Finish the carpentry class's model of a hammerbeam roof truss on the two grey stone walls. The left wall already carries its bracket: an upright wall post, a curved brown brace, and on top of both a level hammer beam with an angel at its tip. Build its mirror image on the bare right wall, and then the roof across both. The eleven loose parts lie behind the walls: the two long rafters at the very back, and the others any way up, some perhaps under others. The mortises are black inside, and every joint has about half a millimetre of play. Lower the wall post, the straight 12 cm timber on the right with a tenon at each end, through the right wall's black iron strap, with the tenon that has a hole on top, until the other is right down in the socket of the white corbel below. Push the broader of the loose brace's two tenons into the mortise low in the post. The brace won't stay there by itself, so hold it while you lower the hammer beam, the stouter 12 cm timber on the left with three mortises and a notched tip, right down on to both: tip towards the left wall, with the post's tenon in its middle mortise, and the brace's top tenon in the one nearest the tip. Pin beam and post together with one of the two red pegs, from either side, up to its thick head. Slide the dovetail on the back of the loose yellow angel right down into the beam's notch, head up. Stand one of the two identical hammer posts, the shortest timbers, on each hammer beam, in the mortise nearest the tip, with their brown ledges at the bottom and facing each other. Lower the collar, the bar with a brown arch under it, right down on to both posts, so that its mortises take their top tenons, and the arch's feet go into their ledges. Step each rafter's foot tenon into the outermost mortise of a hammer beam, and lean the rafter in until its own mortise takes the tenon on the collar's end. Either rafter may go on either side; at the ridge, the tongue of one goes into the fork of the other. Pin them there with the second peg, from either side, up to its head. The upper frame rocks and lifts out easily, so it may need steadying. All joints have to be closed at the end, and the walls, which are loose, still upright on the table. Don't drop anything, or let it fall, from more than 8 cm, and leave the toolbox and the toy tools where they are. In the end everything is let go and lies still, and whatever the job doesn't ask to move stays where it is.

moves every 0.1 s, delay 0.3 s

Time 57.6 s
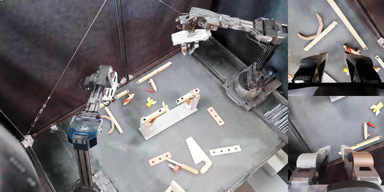C559 R551735452502600502402502482018 L468775415508600500492500400031

L518521516499484488500
L512522511499490491500
L507517505499495495500
L503511502499497497500
L501506500
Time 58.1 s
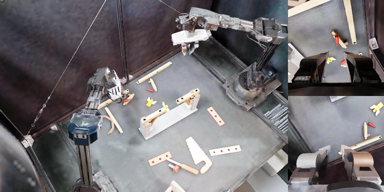C559 R551735452502600502402502482018 L478780424529595508526500404031

L501505499
L501505498
L501505498
L500504499
L499503500
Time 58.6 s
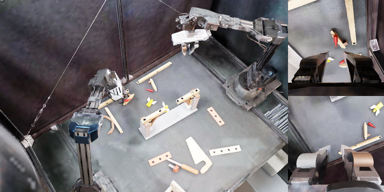C559 R551735452502600502402502482018 L479783425531595509529500404031

hold
hold
hold
hold
hold
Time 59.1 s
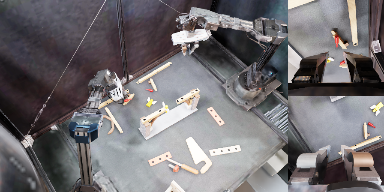C559 R551735452502600502402502482018 L479784424532594508530498405031

L501502500
L502505500
L502505500
L502506500
L502507500
L502507500
L502507499
L502508499
